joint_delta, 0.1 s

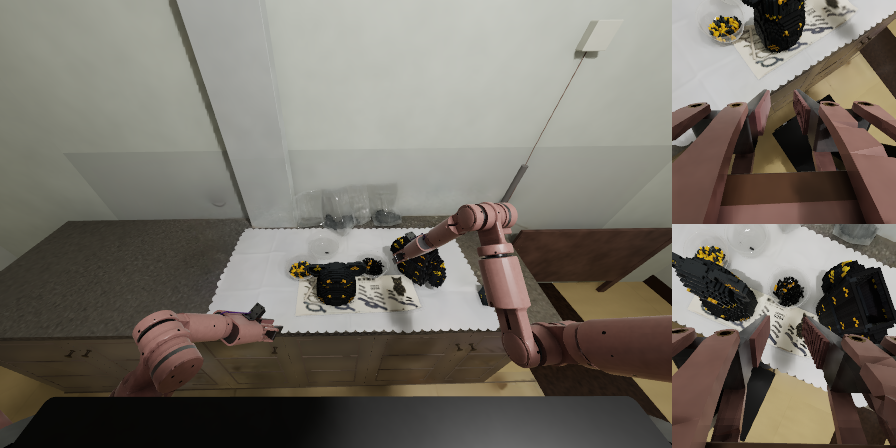R joints -65 95 100 -103 8 99 -13, 559 -214 277, 42 18 -89, 39 -92 0, 35. L joints -72 -112 149 -136 37 101 -10, 350 180 239, 41 -30 -86, -55 -84 4, 27. Torso joints 243. Base. Camera 58 0 873, 75 1 -66, 0 -100 -1

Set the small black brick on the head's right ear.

R500500500500500500500499 L500500500500500500500499 B510501500
